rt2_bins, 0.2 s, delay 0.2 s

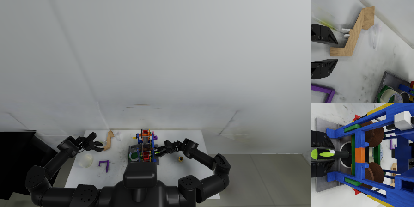R 376 -107 36, -3 75 -66, 100 4 0, 25. L 427 391 62, 23 -42 -88, -88 -47 0, 37. Camera -91 -56 1232, 67 -3 -74, -2 -100 2

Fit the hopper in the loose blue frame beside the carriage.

0 128 111 129 129 128 129 255 131 123 117 128 128 128 167
